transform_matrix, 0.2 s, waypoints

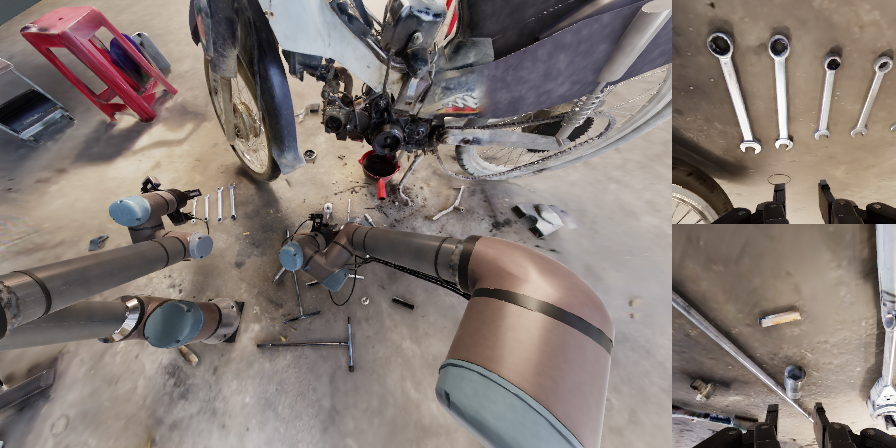R 378 51 58, 61 -37 -70, 51 86 -1, 31. L 465 661 155, 66 24 -71, -34 94 0, 29. Camera 72 -2 782, 41 8 -91, 8 -100 -6
right matrix: -0.608 0.510 0.608 0.378 0.355 0.860 -0.365 0.051 -0.710 -0.006 -0.705 0.058; gripper: 0.031
left matrix: -0.665 -0.340 0.664 0.465 -0.242 0.940 0.239 0.661 -0.706 -0.002 -0.708 0.155; gripper: 0.029

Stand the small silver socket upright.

right matrix: -0.608 0.509 0.609 0.379 0.356 0.861 -0.364 0.051 -0.710 -0.004 -0.705 0.055
left matrix: -0.664 -0.341 0.665 0.465 -0.243 0.940 0.240 0.661 -0.707 -0.002 -0.707 0.156; gripper: 0.030
